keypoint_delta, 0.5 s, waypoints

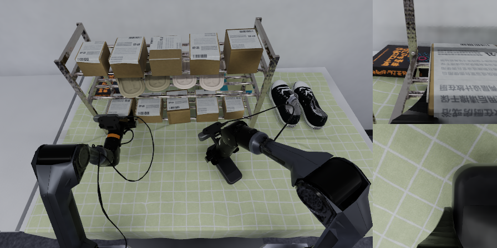R 103 694 340, -8 99 14, 86 0 51, 62. L -294 646 528, 0 6 100, 100 -1 0, 77. Camera 749, -3 82 58, 100 3 0

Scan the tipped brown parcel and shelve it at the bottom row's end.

R502533504553504492483504450 L500502499482502500517502500
